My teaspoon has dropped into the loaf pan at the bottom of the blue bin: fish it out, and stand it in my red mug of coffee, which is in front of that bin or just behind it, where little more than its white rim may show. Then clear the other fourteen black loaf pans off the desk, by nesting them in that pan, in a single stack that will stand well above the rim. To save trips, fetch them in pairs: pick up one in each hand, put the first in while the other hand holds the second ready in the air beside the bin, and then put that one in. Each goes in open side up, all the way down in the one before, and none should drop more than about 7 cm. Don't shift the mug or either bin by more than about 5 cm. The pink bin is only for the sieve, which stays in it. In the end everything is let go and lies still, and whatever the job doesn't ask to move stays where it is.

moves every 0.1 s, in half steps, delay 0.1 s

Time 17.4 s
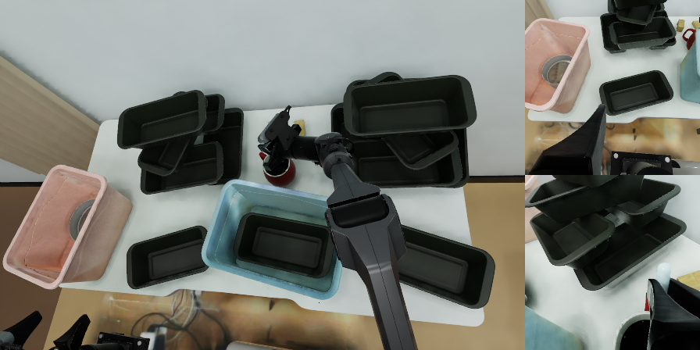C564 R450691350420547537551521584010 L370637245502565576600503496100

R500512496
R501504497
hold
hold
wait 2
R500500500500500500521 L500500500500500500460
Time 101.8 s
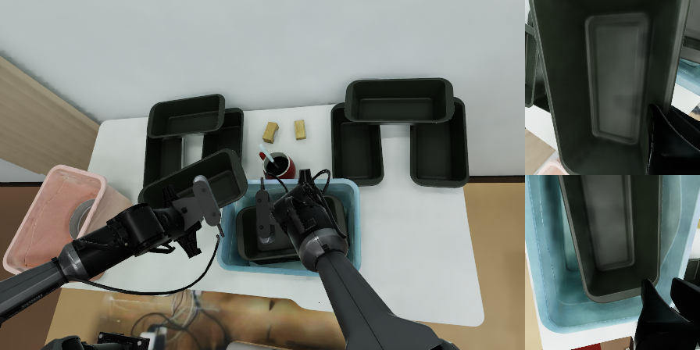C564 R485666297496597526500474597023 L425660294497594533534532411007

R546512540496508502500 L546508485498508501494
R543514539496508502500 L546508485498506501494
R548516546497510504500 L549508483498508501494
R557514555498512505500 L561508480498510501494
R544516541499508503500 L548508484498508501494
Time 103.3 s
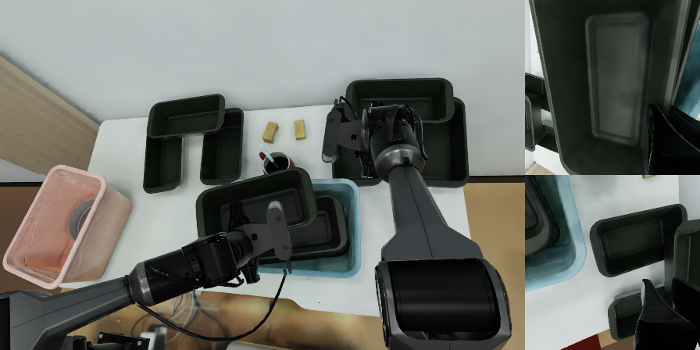C564 R516667331493594533522469593023 L458661283504594533516532407007

R553538550495504503500 L558532477496510502494
R542534533495504503500 L542526482498508501494
R541536534495504503500 L533536486498506501494
R543540539495502503500 L528550489
R548542546495502503500 L531560490498504501494
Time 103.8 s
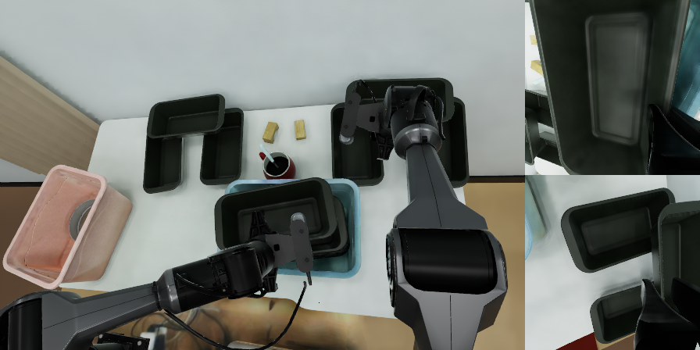C564 R526671342493594534526468591023 L467667279504595532511531406007

R540538532493502503500 L528550493
R532536525493502503500 L521542497
R525534519495500503500 L514536502
R522532518495500503500 L511532504
R519530513494500501500 L507532501
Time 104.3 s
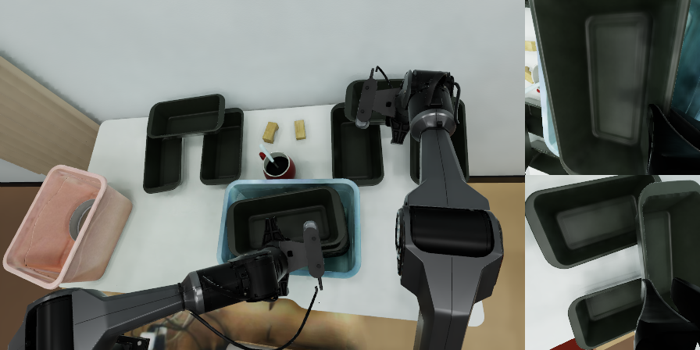C564 R533674350493594535528468591023 L470675278504595531510531405007

R517528507492500502500 L503530501
R513528505492500502500 L500528500
R512528503494500501500 L500526500
R512526501495500503500 L500524500
R511526504495500503500 L500524500
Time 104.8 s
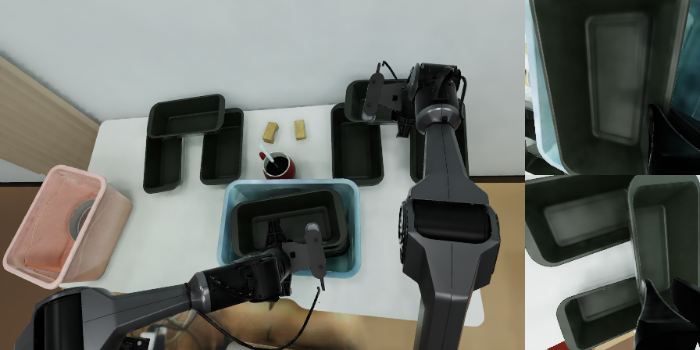C564 R536676354493594534529469591023 L470679278505595531510531405007

R510526502494500501500 L500524500
R505524497494498501500 L500520500
R501522493494498501500 L500516500
R502520490494498501500 L500512500
R500520491494500501500 L500510500
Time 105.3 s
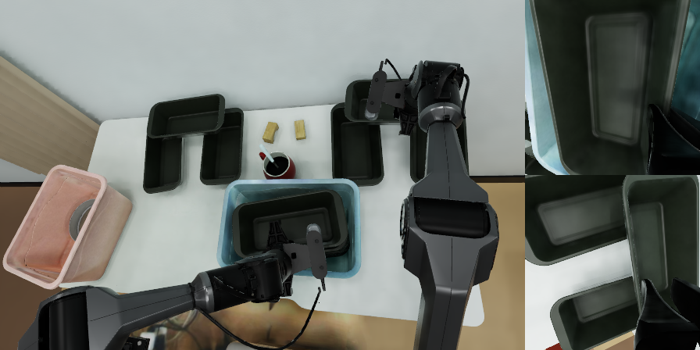C564 R537677355493594535528469591023 L470681278505595531510531405007

R500520491494500501500 L500510500
R500520491495500503500 L498510501
R501518493 L498506501
R502512495
R500508496
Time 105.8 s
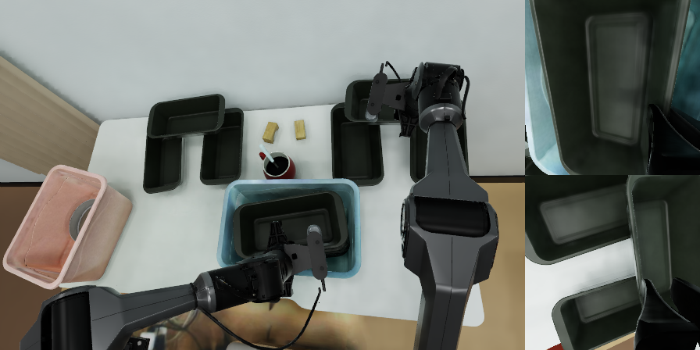C564 R538679354492594533528470591023 L470682278505595531509531405007

R498504496
hold
hold
L498500501500500500517
L498500501500500500517
L498500501500500500512
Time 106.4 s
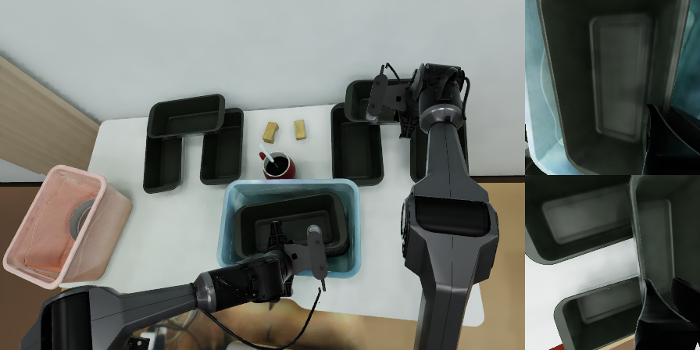C564 R538680354492594532529471591023 L470682278505595531509531405017

hold
hold
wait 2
L496472497
L496446495
L468428522
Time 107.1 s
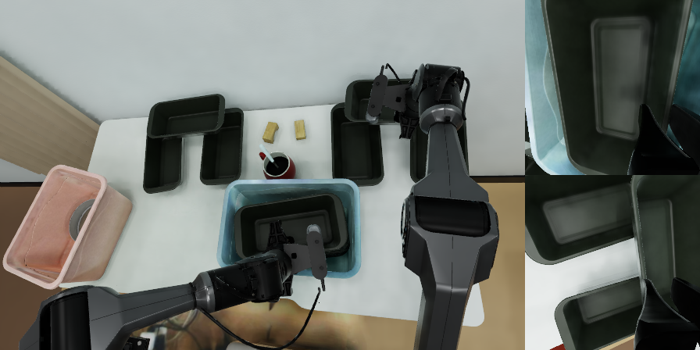C564 R538680354492594532529471591023 L470679278506595532509531405023

L442422550
L428444563499500498500
L424470563
L431486555497502499500
L459492535
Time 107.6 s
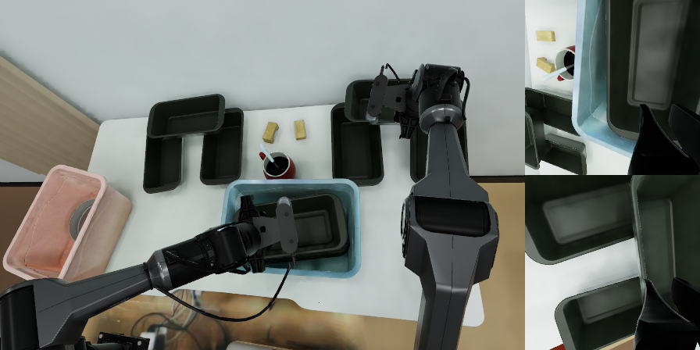C564 R538680354492594532529471591023 L458668289506594532510532406023

L464492537499504494500
L458494542499504494500
L449494551498502492500
L462496541499502494500
L462498541499502494500
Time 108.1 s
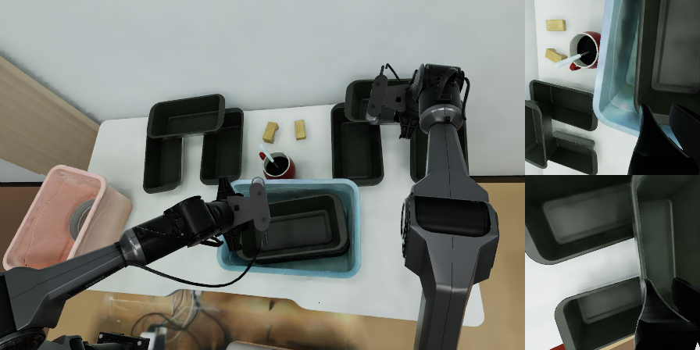C564 R538680354492594532529471591023 L446666301510594532510531405023

L459498544498504492500
L450500553500504491500
L462500541500502491500
L462500541500502491500
L459498544498504492500
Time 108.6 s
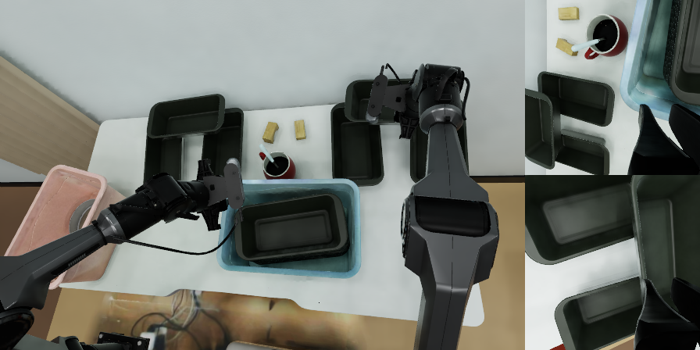C564 R538680354492594532529471591023 L437667309514594532510531405023

L450498553500504491500
L463498542501502493500
L465498543501502493500
L461498548500504491500
L454498557500504491500
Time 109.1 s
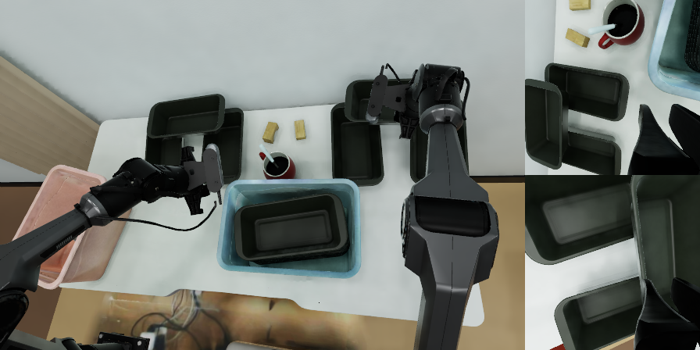C564 R538680354492594532529471591023 L427666318518593531510530405023

L465502548500502491500
L467508547499502494500
L462512549499504494500
L454512557498504492500
L463510542497502495500
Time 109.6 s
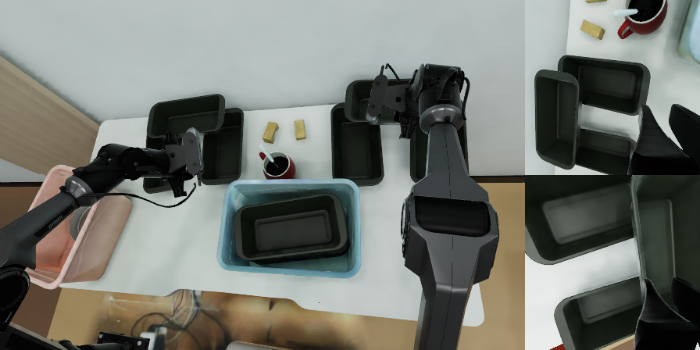C564 R538680354492594532529471591023 L417667329523592532510531405023

L464514541497502495500
L462518545497502495500
L454522553497504493500
L464518540496502495500
L464522540496502495500
